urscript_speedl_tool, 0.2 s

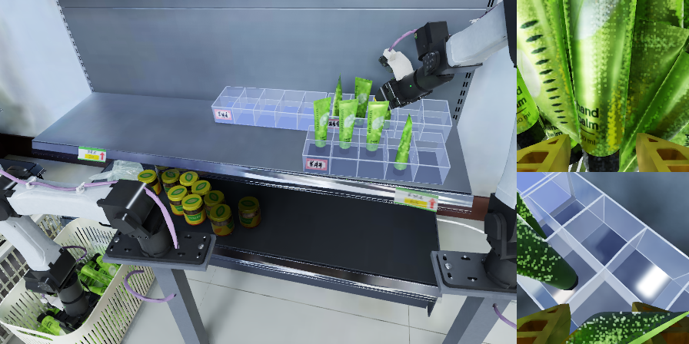R 292 478 833, -36 70 62, 87 1 49, 35. L -549 932 500, -7 99 -11, 40 13 91, 39. Camera 1016, -5 64 77, 100 8 0

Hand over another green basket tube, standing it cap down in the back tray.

speedl(in_tool([-0.018, 0.000, 0.016, 0.00, 0.00, 0.00]), a=5) # right
rq_move(255) # right
speedl(in_tool([0.001, 0.000, 0.023, -0.01, -0.03, 0.00]), a=5) # left
rq_move(151) # left
